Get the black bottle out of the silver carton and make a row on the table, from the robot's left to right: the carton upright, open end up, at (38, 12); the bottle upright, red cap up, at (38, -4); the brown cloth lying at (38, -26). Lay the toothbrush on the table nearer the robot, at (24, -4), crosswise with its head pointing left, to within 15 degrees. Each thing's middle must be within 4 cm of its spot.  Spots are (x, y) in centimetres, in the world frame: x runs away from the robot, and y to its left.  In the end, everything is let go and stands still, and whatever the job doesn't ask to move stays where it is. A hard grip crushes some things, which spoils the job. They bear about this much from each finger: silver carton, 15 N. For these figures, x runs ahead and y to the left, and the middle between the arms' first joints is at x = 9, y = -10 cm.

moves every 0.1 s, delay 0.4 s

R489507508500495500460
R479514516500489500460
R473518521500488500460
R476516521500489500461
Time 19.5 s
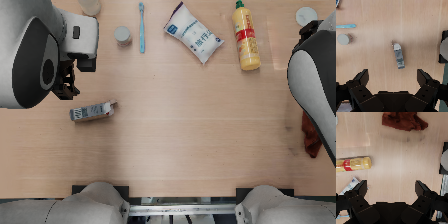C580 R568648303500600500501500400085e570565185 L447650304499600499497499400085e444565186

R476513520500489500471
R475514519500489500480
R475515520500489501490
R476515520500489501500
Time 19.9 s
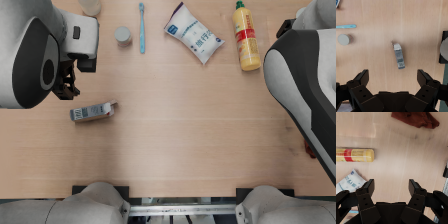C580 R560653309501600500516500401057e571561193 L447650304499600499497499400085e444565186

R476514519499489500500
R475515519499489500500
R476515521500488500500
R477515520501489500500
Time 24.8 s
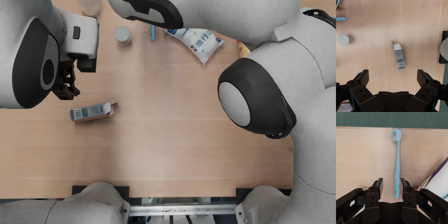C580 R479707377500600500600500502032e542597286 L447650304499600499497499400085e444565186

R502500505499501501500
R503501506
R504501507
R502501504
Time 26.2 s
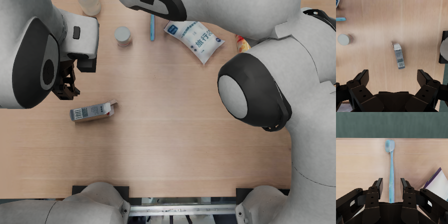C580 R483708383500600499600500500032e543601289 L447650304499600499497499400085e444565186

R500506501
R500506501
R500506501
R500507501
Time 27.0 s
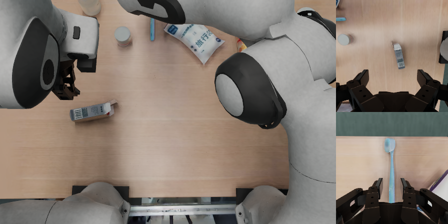C580 R483713383500600499600500500032e542604290 L447650304499600499497499400085e444565186

R500506501
R500506501
R500506501
R500505501
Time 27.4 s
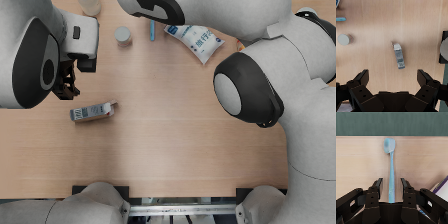C580 R483716383500600499600500500032e542605291 L447650304499600499497499400085e444565186

R500504502
R500504502
R500505501
R500505501
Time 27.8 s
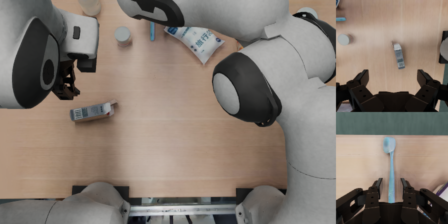C580 R483719383500600499600500500032e542606291 L447650304499600499497499400085e444565186

R500504501
R500504502
R499505501
R499505501
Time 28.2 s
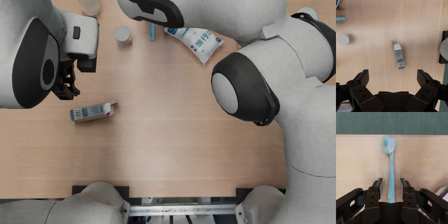C580 R483721383500600499600500500032e541608292 L447650304499600499497499400085e444565186

R500504501
R501504502
R500500500
hold
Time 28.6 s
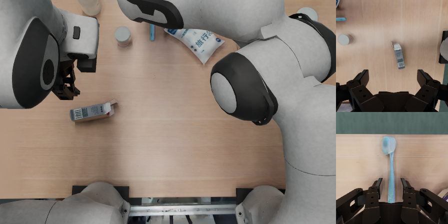C580 R483722383499600499600501500032e541609292 L447650304499600499497499400085e444565186

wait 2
R500500500500500500468
R500500500500500500468
R500500500500500500472
R500501500500500500481
R500501499500500500490
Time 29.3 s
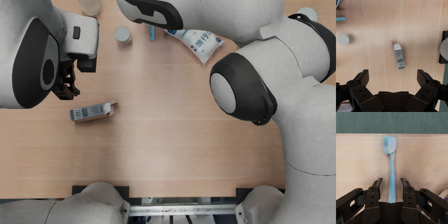C580 R483723383500600499600500500030e541609292 L447650304499600499497499400085e444565186

R500501499500500500491
R500501499500500500491
R500489499500497500491
R500477499500494500491
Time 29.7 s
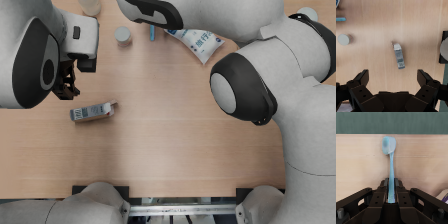C580 R483722383500600499600500500009e541608292 L447650304499600499497499400085e444565186

R501471489500492500491
R503475478500490500491
R503489467500489500491
R502494465500489500491
R502495464500489500491
R502495480500494500491
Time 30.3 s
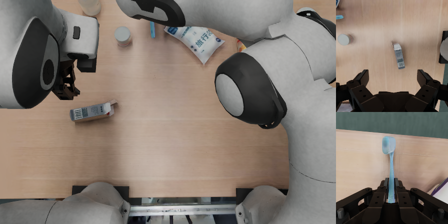C580 R483714380500600500599500510009e542602289 L447650304499600499497499400085e444565186

R503495480501494500491
R502496475500491500491
R502495462500489500491
R502494477501493500491
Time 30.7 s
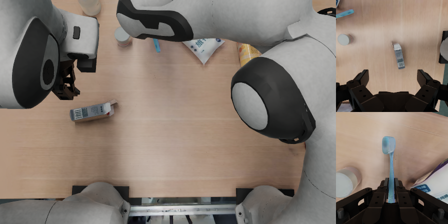C580 R483712366500600499597500525009e546591283 L447650304499600499497499400085e444565186

R503496481501494501491
R503498475500491501491
R502496462500489500491
R501494477501493500491
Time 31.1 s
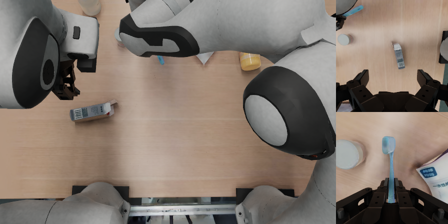C580 R484711354500600499593500538009e548584278 L447650304499600499497499400085e444565186

R501496480500493500491
R503499476500490500491
R503497463500488500491
R501495478501493500491
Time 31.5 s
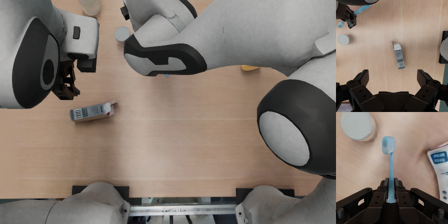C580 R484710343500600500587500549009e550578273 L447650304499600499497499400085e444565186

R502496482500494500491
R502499477500490500491
R502499464500488500491
R502497463501488500491
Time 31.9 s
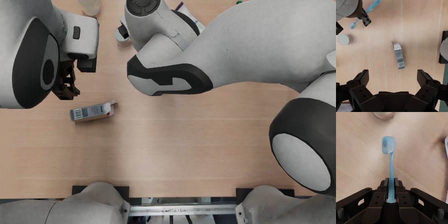C580 R485709331500600500579500561009e551574268 L447650304499600499497499400085e444565186

R502498467500488501491
R502499468500488501491
R502500467500488500491
R502500466500488500491
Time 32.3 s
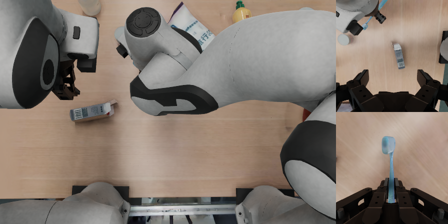C580 R486709319500600499569500572009e552570262 L447650304499600499497499400085e444565186

R501500467500488500491
R502501468500488501491
R502502468500488500491
R502503467500489500491
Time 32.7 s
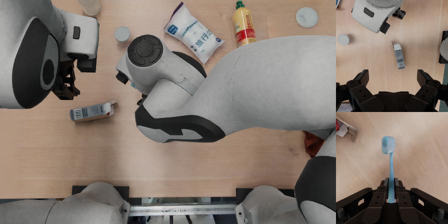C580 R487709305500600499554501584009e553566255 L447650304499600499497499400085e444565186

R501503467501489500491
R501503467501488501491
R501504468500488501491
R501506470500489500491
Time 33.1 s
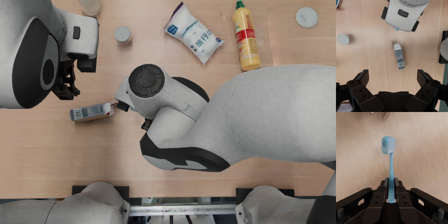C580 R487711290500600499538501593009e552563249 L447650304499600499497499400085e444565186

R501507472500490500491
R501506479501492500491
R501506485501494500491
R500507489501495500491
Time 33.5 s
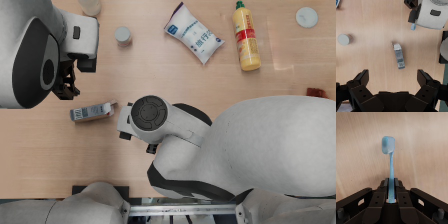C580 R488713276499600499520501598009e552562244 L447650304499600499497499400085e444565186

R499508489500496500491
R500506493
R500504497500498500491
R500504496500497500491
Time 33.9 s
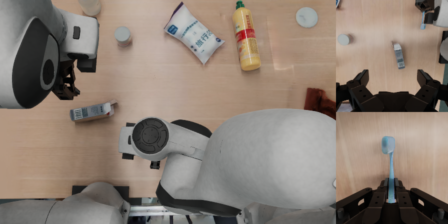C580 R489716266500600500508500600009e550562243 L447650304499600499497499400085e444565186

R500506495
R500505496500498500491
R499504497
R499504497501498500491
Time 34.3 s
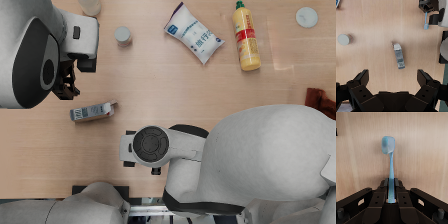C580 R489718263500600499504501600009e549563245 L447650304499600499497499400085e444565186

R499503498
hold
R499500503
R500500503
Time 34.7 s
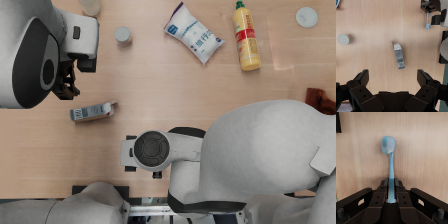C580 R489721260500600499501501600009e548564247 L447650304499600499497499400085e444565186

R499500502
hold
hold
hold
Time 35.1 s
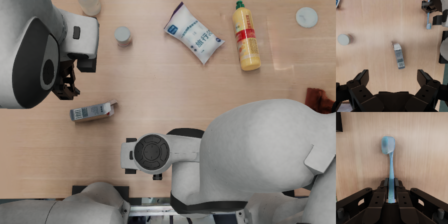C580 R489721260500600500500500600009e547564247 L447650304499600499497499400085e444565186

hold
hold
hold
R500500500500500500523
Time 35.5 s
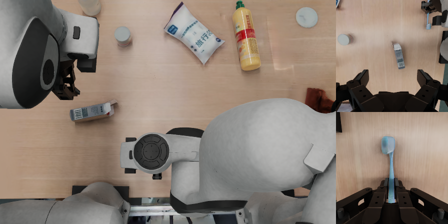C580 R489721260500600500500500600009e547564248 L447650304499600499497499400085e444565186

R500500500500500500523
R500500500500500500521
R500500500500500500512
R501485501
R501470501
R511464509500505499468
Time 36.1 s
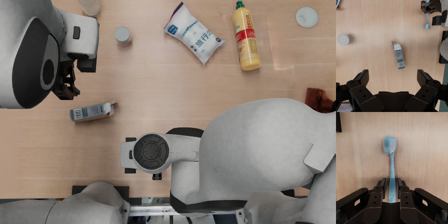C580 R489721260500600500500500600024e547564247 L447650304499600499497499400085e444565186

R519469512500509499468e508488423
R525478520499512500472e507494444
R528483525499513501482e508497460
R525489522500511501491
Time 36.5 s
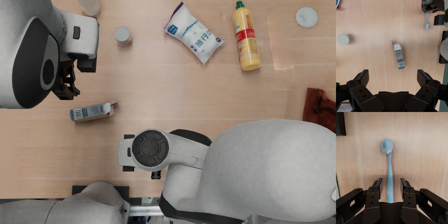C580 R489714262499600500502500600030e551561238 L447650304499600499497499400085e444565186

R523493520500511500500
R526491522500512500500
R525490521500511500500
R525491519500510500499
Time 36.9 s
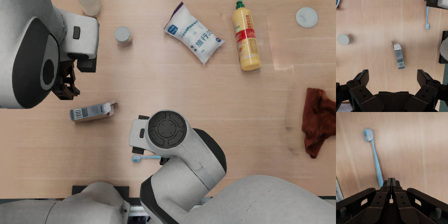C580 R498706270500600500519501598001e554558218 L447650304499600499497499400085e444565186

R527493518500511500499
R527493517500510500499
R528494515500510500499
R530495514500510500499
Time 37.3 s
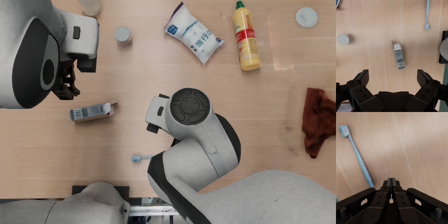C580 R507702279499600500535501594001e556558214 L447650304499600499497499400085e444565186

R530496514500509500499
R531497512500509500499
R532497511500509499499
R534497509500508499499
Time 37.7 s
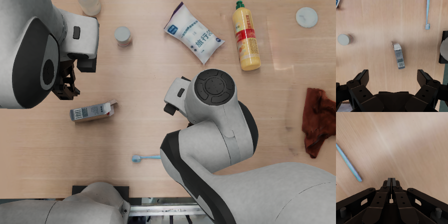C580 R518699287499600500550501587001e557558211 L447650304499600499497499400085e444565186

R533499508500508500499
R534500508500508500499
R536500507500508499499
R536499508501508499499
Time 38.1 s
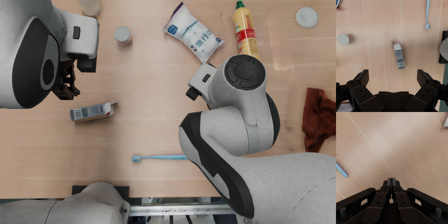C580 R531698293500600499562501578001e557558210 L447650304499600499497499400085e444565186

R535499507501508500499
R536501507500507500499
R536501506500508500499
R535500506500509500499
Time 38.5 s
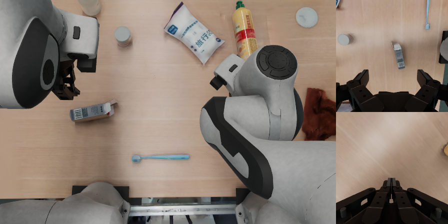C580 R545698297500600499572501570001e557558211 L447650304499600499497499400085e444565186

R534499505501508500499
R534499503500508499499
R535500501500509500499
R533499500500509500499
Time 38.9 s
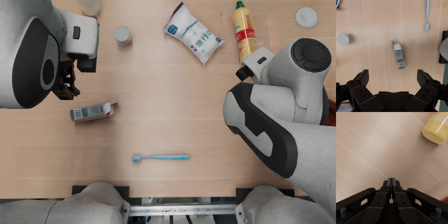C580 R560698300499600499580501560001e558558214 L447650304499600499497499400085e444565186

R533498497500509500499
R533498494500510499499
R533498493500510500499
R533497491500510500499
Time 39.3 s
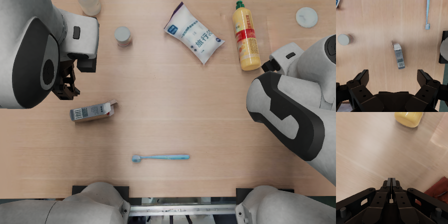C580 R574697301499600499588501548001e558557216 L447650304499600499497499400085e444565186

R532496488500511500499
R532495487500511499499
R531496486500511499499
R531496485500511500499e504500496
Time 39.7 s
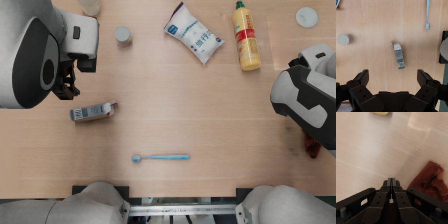C580 R588697300499600500594501534001e559557217 L447650304499600499497499400085e444565186

R529496486500510500499e505500497
R518497491500506500499
R513498493500505500499
R513498493500505500499
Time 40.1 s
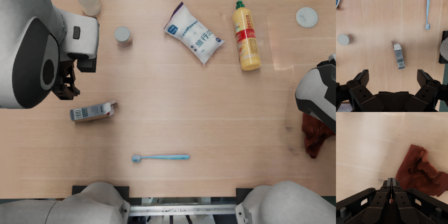C580 R602695295500600500599500517001e559557217 L447650304499600499497499400085e444565186

R517497492500505500499
R512497494500504500499
R508499496500503500499
R507499496500503499499
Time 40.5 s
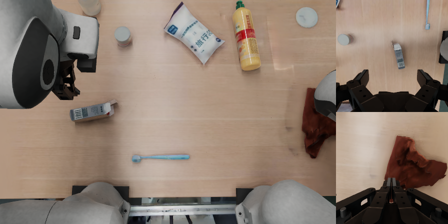C580 R610694291499600500600501506001e561557216 L447650304499600499497499400085e444565186

R507499496
R507499497500502500499
R507499496500503500499
R507499497
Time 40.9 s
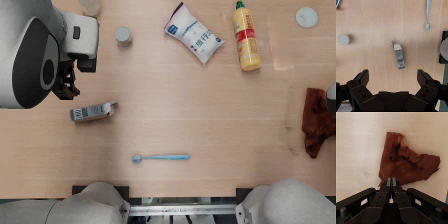C580 R615693289499600500600501500001e561557217 L447650304499600499497499400085e444565186

R504500498
hold
hold
hold
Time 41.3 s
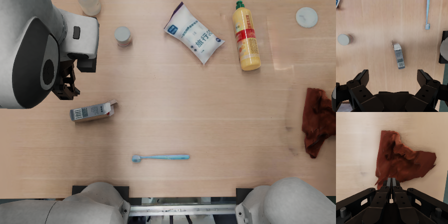C580 R618693288500600500600500497001e561557217 L447650304499600499497499400085e444565186

hold
R501511505500509500499
R502522510500517500499
R502529515500518500499
R503527515500518500499
R503526511500514499499
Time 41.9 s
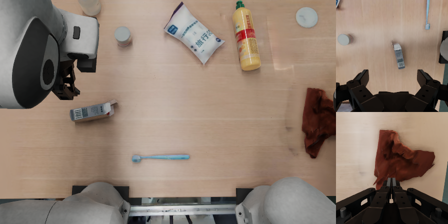C580 R619694288500600500600500494001e563557219 L447650304499600499497499400085e444565186

R501530508500509499499
R500531504500505500499
R501528502
R501518501
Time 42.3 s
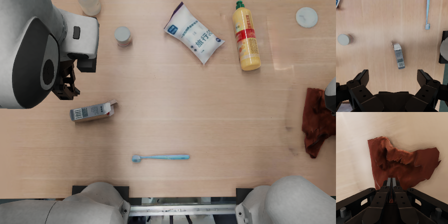C580 R619704293499600499595500468001e573557231 L447650304499600499497499400085e444565186

R500513500
R491505501
R484502502
R470501502
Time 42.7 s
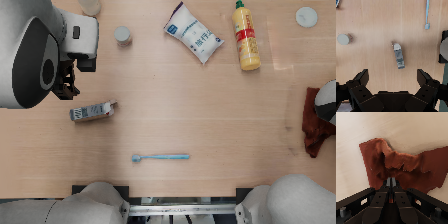C580 R619716294499600499593500462001e585560241 L447650304499600499497499400085e444565186

R463501501
R464500501
R466500502498500501499
R466500502496500501499
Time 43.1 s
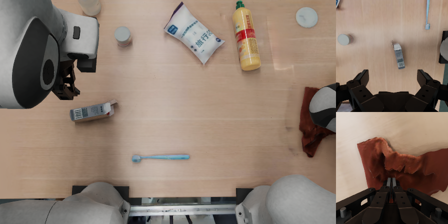C580 R616719295500600499593500462001e587561243 L447650304499600499497499400085e444565186

R463500503496500501499
R463499502497501501499
R464500501497501500499
R465500501497500500499
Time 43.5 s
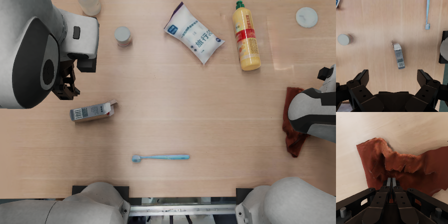C580 R601719295499600497593500463001e582560243 L447650304499600499497499400085e444565186

R464500502498500499499
R465499502
R464499501499501499499
R464500500
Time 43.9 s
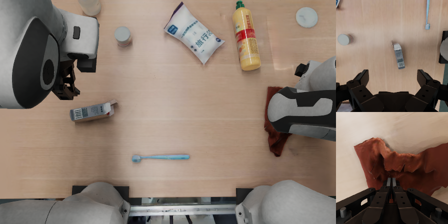C580 R586719296498600492593499463001e576560244 L447650304499600499497499400085e444565186

R465500501500500499499
R465500502501500499499
R464500502503500499499
R464501502504500500499
